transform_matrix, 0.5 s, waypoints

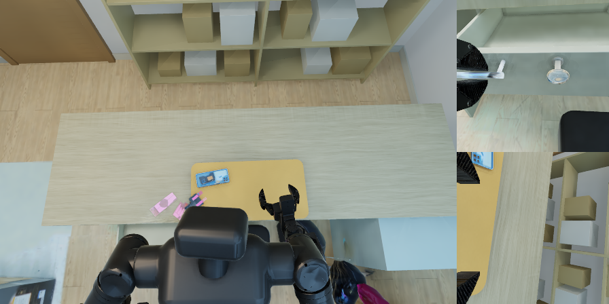R 277 -230 219, 83 11 -55, 15 -99 3, 105. L -69 435 -37, 72 -1 -69, -69 0 -72, 12. Camera 46 -44 1406, 31 1 -95, -2 -100 -1
right matrix: 0.538 0.150 0.829 0.277 0.109 -0.988 0.108 -0.230 0.836 0.033 -0.548 0.219; gripper: 0.105
left matrix: -0.003 -0.689 0.725 -0.069 -1.000 -0.001 -0.005 0.435 0.004 -0.725 -0.689 -0.037; gripper: 0.012

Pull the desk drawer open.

left matrix: -0.002 -0.711 0.703 -0.093 -1.000 -0.001 -0.004 0.436 0.004 -0.703 -0.711 -0.037; gripper: 0.000
